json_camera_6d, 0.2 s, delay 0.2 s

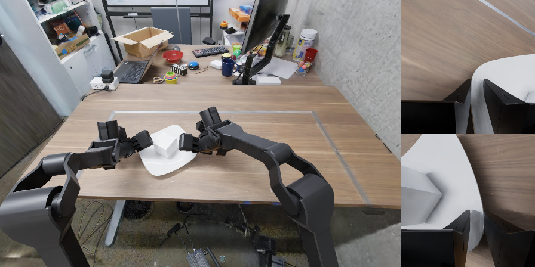R -22 61 748, -47 25 85, 88 16 44, 11. L -256 47 766, 14 -10 99, 89 -43 -17, 11. Camera 632, -1 -69 -72
{"right": {"position": [-0.022, 0.061, 0.748], "rotation": [0.027, -0.956, 0.293, 0.882, 0.161, 0.444], "gripper": 0.011}, "left": {"position": [-0.256, 0.047, 0.766], "rotation": [-0.444, -0.896, -0.026, 0.885, -0.434, -0.167], "gripper": 0.011}}

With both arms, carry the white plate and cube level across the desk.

{"right": {"position": [-0.046, 0.061, 0.750], "rotation": [-0.001, -0.954, 0.300, 0.875, 0.144, 0.461], "gripper": 0.000}, "left": {"position": [-0.281, 0.051, 0.762], "rotation": [-0.464, -0.885, -0.039, 0.878, -0.454, -0.151], "gripper": 0.000}}
